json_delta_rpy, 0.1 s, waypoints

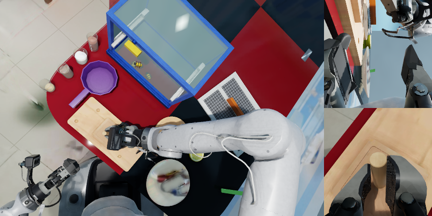R 284 28 67, 11 86 -50, 99 -15 -3, 14. L 174 145 57, 62 -79 1, -1 0 100, 46. Camera 297 3 846, 10 -22 -97, -2 -97 22

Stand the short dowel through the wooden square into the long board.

{"right": {"position": {"x": 0.0, "y": -0.7, "z": -4.9}, "rotation": {"roll": 1.3, "pitch": -0.5, "yaw": 0.3}, "grip": 0.00}, "left": {"position": {"x": 0.0, "y": 0.0, "z": 0.1}, "rotation": {"roll": -0.2, "pitch": 0.6, "yaw": 0.3}}}
